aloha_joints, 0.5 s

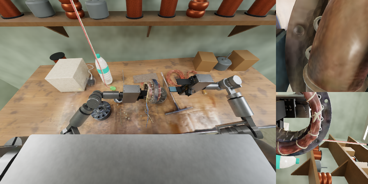R joints 131 -70 68 78 127 -78 9, 367 -188 274, -12 98 16, -16 -18 97, 68. L joints -102 -97 140 -111 -43 53 -49, 368 -55 191, 13 -97 -19, -15 -20 97, 35. Torso joints 229. Base. Head 0 54. Camera 77 1 633, 58 1 -82, 0 -100 -1
[-1.786, -1.697, 2.446, -1.932, -0.747, 0.917, -0.864, 0.43, 2.281, -1.218, 1.189, 1.359, 2.209, -1.356, 0.154, 0.82, 0.229, 0.000, 0.000, 0.000, 0.000, 0.949]

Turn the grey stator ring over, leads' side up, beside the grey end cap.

[-1.786, -1.697, 2.446, -1.932, -0.747, 0.917, -0.864, 0.00, 2.281, -1.218, 1.189, 1.359, 2.209, -1.356, 0.154, 0.82, 0.229, -0.001, -0.026, 0.000, 0.000, 0.948]
